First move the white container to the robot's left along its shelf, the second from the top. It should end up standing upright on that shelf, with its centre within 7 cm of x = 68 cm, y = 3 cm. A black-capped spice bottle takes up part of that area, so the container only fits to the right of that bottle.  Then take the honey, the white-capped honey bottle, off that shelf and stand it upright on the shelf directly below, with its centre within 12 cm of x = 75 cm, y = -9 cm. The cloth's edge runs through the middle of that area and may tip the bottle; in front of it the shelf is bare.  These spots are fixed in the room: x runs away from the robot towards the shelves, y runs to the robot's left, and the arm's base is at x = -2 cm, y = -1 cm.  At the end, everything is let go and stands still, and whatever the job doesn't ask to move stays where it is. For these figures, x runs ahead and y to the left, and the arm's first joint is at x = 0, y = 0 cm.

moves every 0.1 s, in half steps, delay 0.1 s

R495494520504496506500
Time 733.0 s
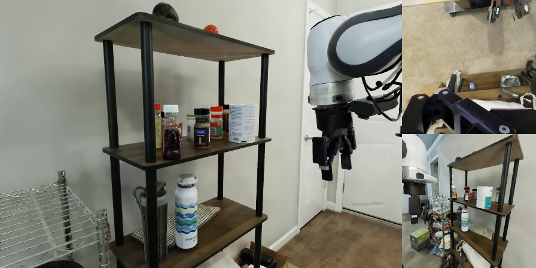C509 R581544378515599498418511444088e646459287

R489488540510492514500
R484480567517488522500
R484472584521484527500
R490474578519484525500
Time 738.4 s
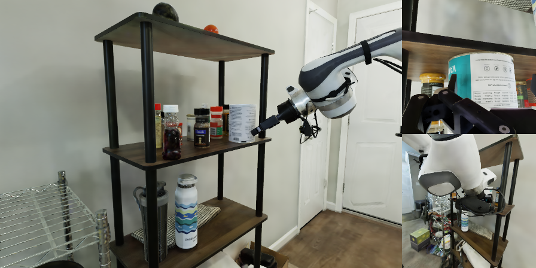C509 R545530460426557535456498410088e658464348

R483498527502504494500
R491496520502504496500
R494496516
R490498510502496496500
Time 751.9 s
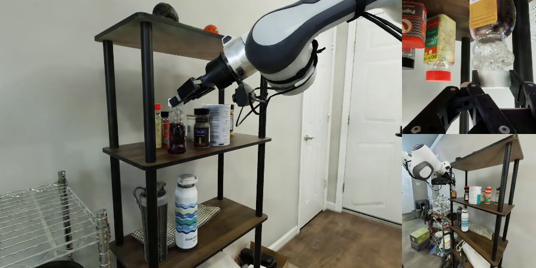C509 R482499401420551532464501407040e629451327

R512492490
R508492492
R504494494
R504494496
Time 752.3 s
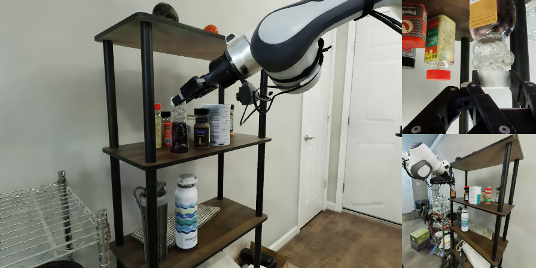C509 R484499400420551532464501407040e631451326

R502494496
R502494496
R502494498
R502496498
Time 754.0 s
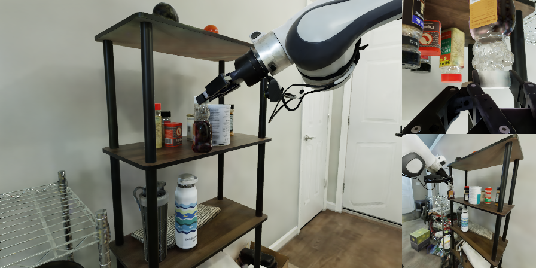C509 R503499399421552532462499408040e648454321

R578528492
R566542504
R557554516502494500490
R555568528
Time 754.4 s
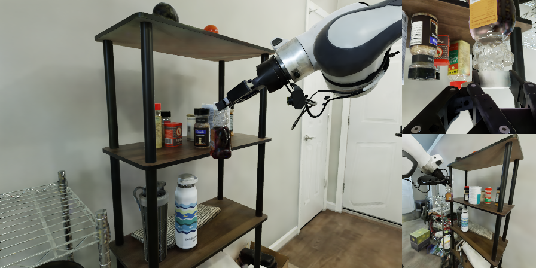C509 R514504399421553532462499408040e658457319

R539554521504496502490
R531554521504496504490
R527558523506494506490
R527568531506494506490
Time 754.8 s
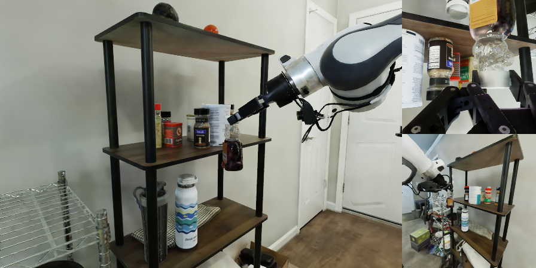C509 R521514404422554532462499408040e662459322

R521556527506496506490
R523556527504496506490
R523558529506496506490
R529566535506496506490
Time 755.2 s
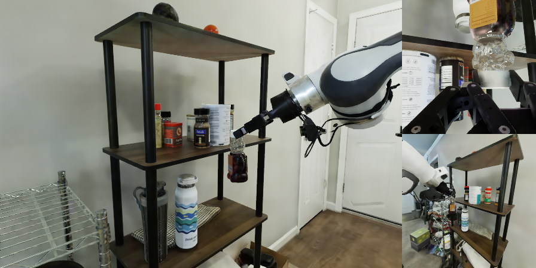C509 R525523408422554531462498408040e664461328

R523554527506496504490
R523556527506496504490
R523556529506496506490
R527566537506496506490
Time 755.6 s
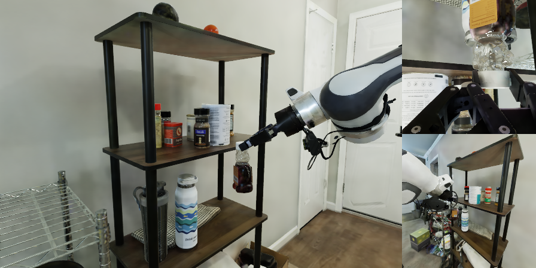C509 R530533413422554531462498407040e666464336

R521554529506496506490
R521554529506498506490
R521556531506498506490
R525566537506498504490
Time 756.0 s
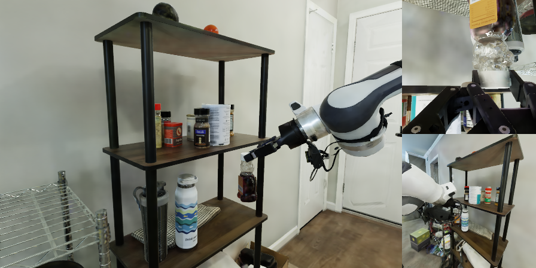C509 R535542418421554530463498407040e669468343

R521554531506498504490
R517556538508498504490
R515558546508498504490
R518566556508498504490
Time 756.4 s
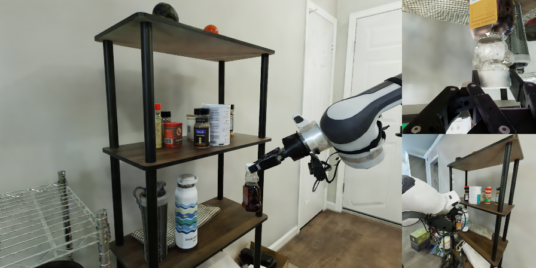C509 R539552422421554530463497407040e671473350

R509550548508498504490
R504550554508498504490
R498552562510500504490
R496562570510500504490
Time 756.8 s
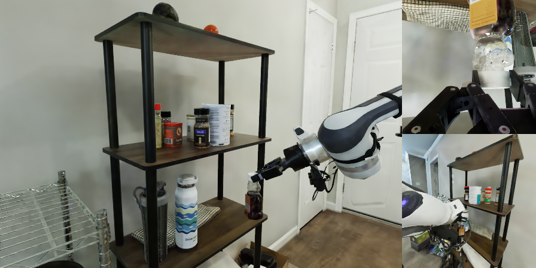C509 R542562428421554529464497407040e673480358

R486566578510500504490
R477566585508500504490
R471558585508500502490
R461552587510500502490
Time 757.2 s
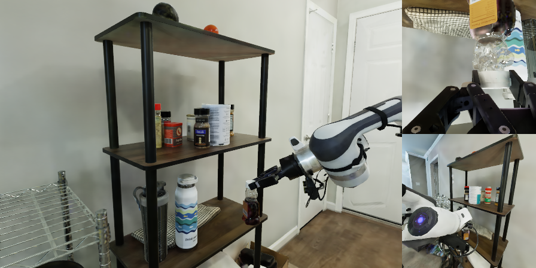C509 R542572436420553529464496407040e672488367

R453550589510500502490
R452544583510500500490
R450544584510500500490
R454540579510500500490
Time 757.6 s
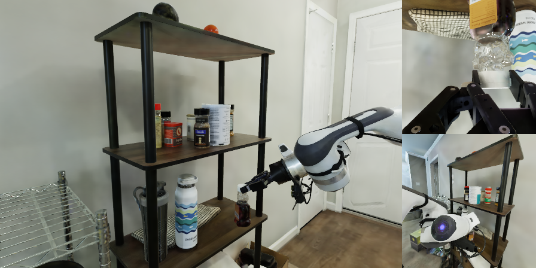C509 R536579446420552529464495407040e667495377

R460536573510500500490
R468532563510500498490
R476532553510500498490
R483532543510498498490
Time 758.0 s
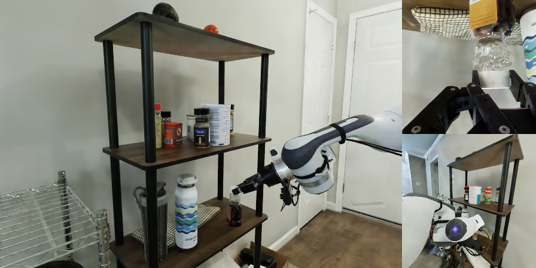C509 R530584453420552529463495407040e661501384

R487530534512498498490
R491526530512498496490
R493520526510498496490
R493518524510498496490
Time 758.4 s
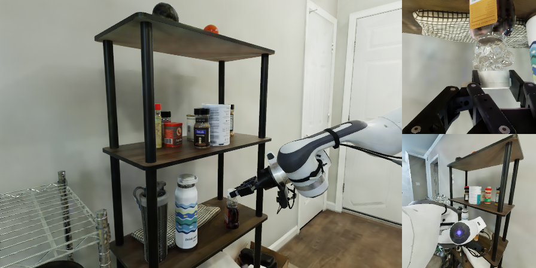C509 R529588456419551529463495407040e660505386

R495518522510498496490
R495520520512498496490
R497520518512498496490
R497516518512498496490
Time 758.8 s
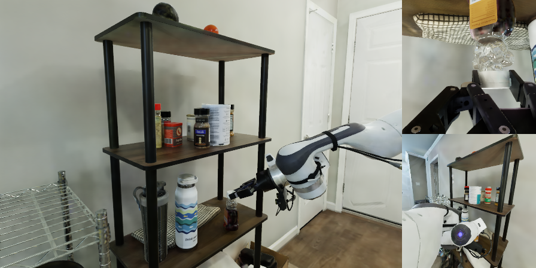C509 R528590457419551529463495407040e659507387

R497510520510500496490
R497506520512500496490
R497502520512500496490
R499502518512500496490
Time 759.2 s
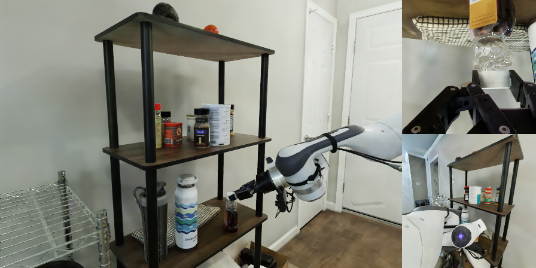C509 R528591457419551529464494407040e659508388

R499502518512500496490
R498502516510500496490
R498502512506500498490
R500500508
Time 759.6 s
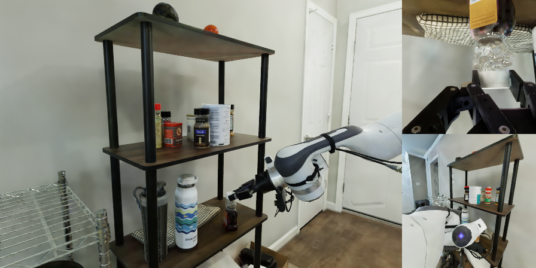C509 R528591458420551530464498407040e658508389

hold
hold
hold
hold
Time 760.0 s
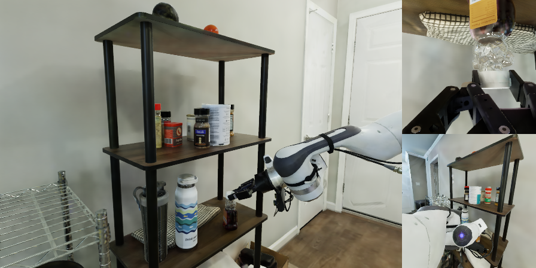C509 R528591459420551531464500407040e657508389

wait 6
R502500496500500500540
R502500496500500500540
R504498496500500500540
R506498494500500500540
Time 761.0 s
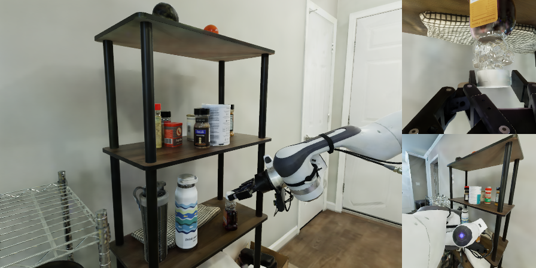C509 R528591459420551531464500407051e658508389

R516496490500500500532
R526492483500500500523
R545484475500500500514
R557480468498500498505
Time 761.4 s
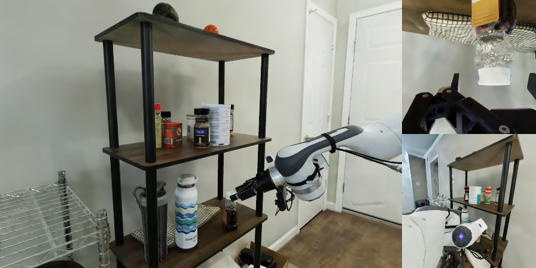C509 R530590459420551532463500407085e660508388

R559480466
R555484466
R545490465498496494500
R537494467498494494500
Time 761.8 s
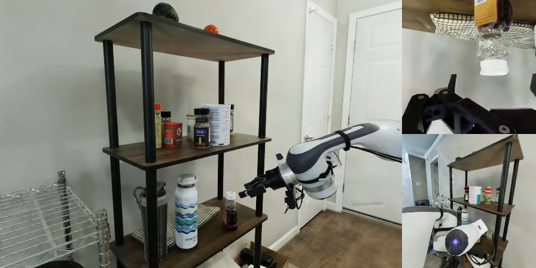C509 R538586458420549534461500408088e667507383

R529498469498494494500
R525500471498494494500
R521502473498494494500
R519504473498494492500
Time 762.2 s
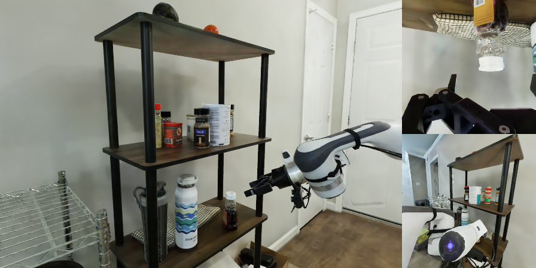C509 R542584455419548534461500408088e671505379

R521504475498494492500
R519504477496494492500
R515506480496494492500
R511508482496494494500
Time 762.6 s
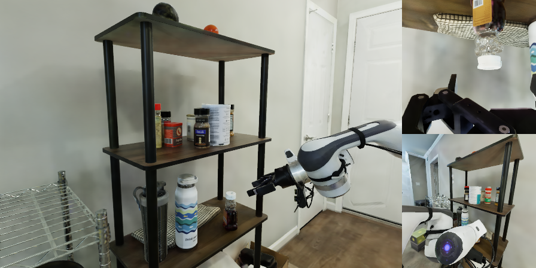C509 R544583454419549534461500408088e673504378

R507510482496494494500
R505510482498494494500
R504510484498494494500
R504510484498496494500
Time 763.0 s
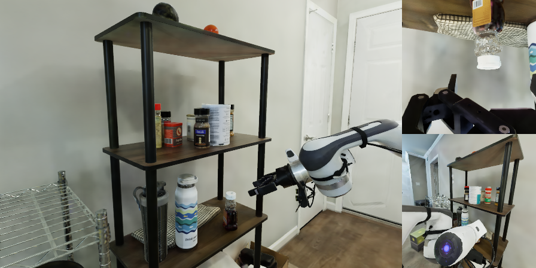C509 R544583454419549533462500408088e673504377

R506510488498496494500
R506508492
R504506496
R504504500
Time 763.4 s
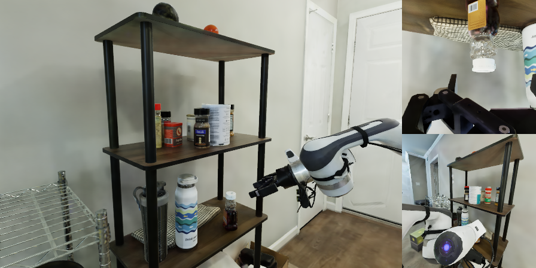C509 R545584452420551531464500407088e673502376

hold
hold
hold
hold
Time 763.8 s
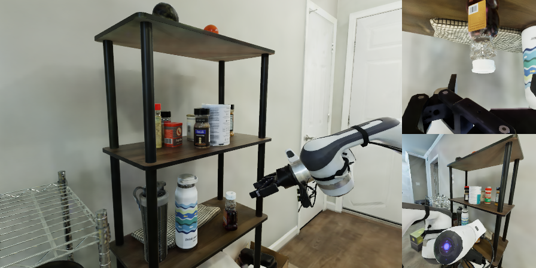C509 R545584452420551531464501407088e673501376

hold
hold
hold
hold
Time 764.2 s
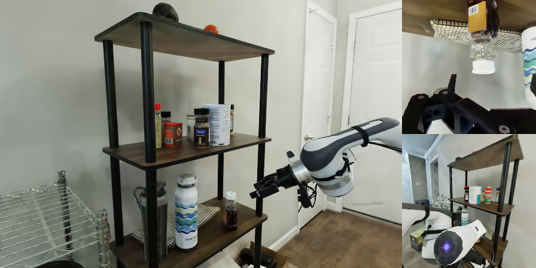C509 R545584452420552531464501407088e673501376

hold
hold
hold
hold
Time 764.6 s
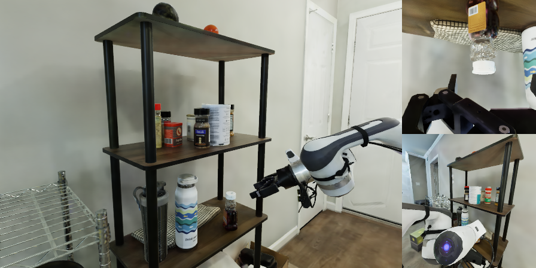C509 R545584452420552531464500407088e673501376

hold
hold
hold
hold
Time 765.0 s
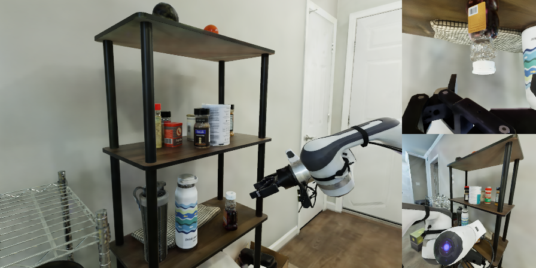C509 R545584452420552531464500407088e673501376

done
